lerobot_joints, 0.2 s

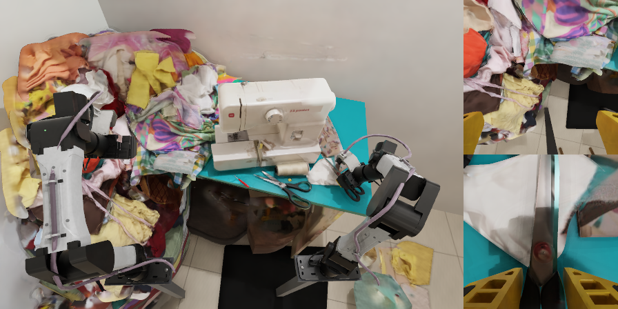R joints -31 97 59 -40 -20 -64, 312 -432 46, 34 20 -92, 56 -83 3, 32. L joints 12 76 97 -83 6 11, 275 351 303, 48 0 -88, 0 -100 0, 94. Camera -140 27 888, 56 -2 -83, -2 -100 2
{"right_j1.pos": -31.5, "right_j2.pos": 97.5, "right_j3.pos": 59.0, "right_j4.pos": -40.1, "right_j5.pos": -20.1, "right_j6.pos": -63.9, "right_grip.pos": 34, "left_j1.pos": 11.7, "left_j2.pos": 76.4, "left_j3.pos": 97.1, "left_j4.pos": -83.1, "left_j5.pos": 6.0, "left_j6.pos": 10.6, "left_grip.pos": 100}

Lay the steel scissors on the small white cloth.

{"right_j1.pos": -25.7, "right_j2.pos": 91.4, "right_j3.pos": 54.7, "right_j4.pos": -34.0, "right_j5.pos": -17.8, "right_j6.pos": -42.7, "right_grip.pos": 0, "left_j1.pos": 11.7, "left_j2.pos": 76.4, "left_j3.pos": 97.1, "left_j4.pos": -83.1, "left_j5.pos": 6.0, "left_j6.pos": 10.6, "left_grip.pos": 100}
